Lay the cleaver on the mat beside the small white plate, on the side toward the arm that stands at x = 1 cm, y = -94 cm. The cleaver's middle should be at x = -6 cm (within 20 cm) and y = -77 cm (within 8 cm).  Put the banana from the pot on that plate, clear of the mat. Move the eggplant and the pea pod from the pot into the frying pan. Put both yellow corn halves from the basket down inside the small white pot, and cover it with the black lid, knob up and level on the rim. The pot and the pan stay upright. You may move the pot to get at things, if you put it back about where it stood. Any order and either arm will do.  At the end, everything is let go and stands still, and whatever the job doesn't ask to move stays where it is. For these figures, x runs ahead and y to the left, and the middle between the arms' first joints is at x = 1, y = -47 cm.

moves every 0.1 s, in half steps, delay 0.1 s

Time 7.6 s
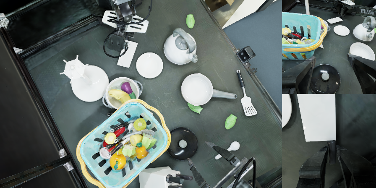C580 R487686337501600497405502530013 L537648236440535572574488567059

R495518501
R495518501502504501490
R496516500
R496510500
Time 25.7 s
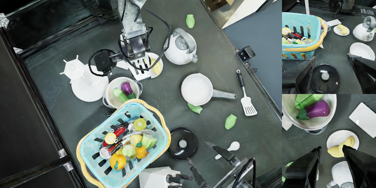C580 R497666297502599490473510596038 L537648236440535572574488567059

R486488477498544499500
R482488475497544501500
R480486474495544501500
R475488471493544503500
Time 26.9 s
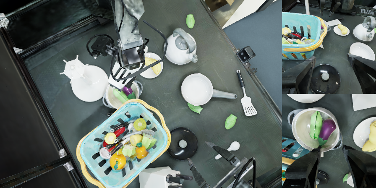C580 R489666289492599487555515582038 L537648236440535572574488567059

R474498470490544501500
R474500470490544501500
R474502473490538501500
R475506476492534502500
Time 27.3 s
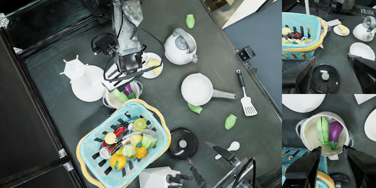C580 R486667285489598486576518562038 L537648236440535572574488567059

R480500479493520503500
R483502485496512502500
R486504489496508502500
R483506490496508502500
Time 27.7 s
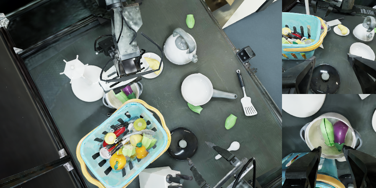C580 R484669283486598485583519552038 L537648236440535572574488567059

R485508491497506501500
R484512495499506502500
R482512499499506502500
R487508499
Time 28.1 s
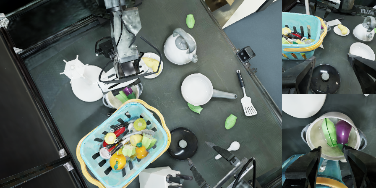C580 R483671282486598484585520548038 L537648236440535572574488567059

R487504499
R489500498
R488496500
R489496498
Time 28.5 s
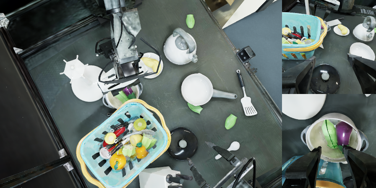C580 R482672282486598484586520547038 L537648236440535572574488567059

R491496499
R496498500
hold
hold
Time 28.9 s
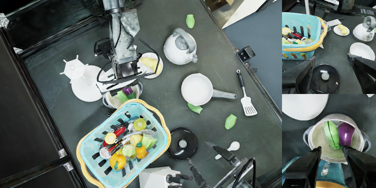C580 R481672282485598484586521547038 L537648236440535572574488567059

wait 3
R497504501
R495508497
R492514498499500502500
R490518497
R492520498501498503500
R492518498
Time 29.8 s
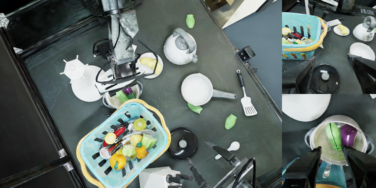C580 R480673282484597483586522547038 L537648236440535572574488567059

R494520499501498503500
R496520500501496503500
R497522498499494502500
R497522498
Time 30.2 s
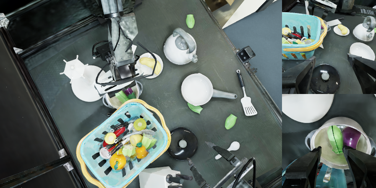C580 R479676281483597483585523548038 L537648236440535572574488567059

R494522499502494501500
R496518500
R498518499500494500500
R500520496499492502500
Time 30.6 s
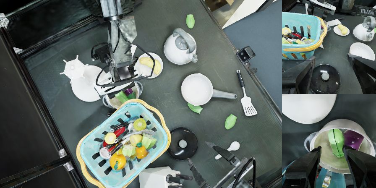C580 R478679280483597482583524550038 L537648236440535572574488567059

R501520494497492501500
R505516491498492499500
R504510489498492499500
R506508485498492499500
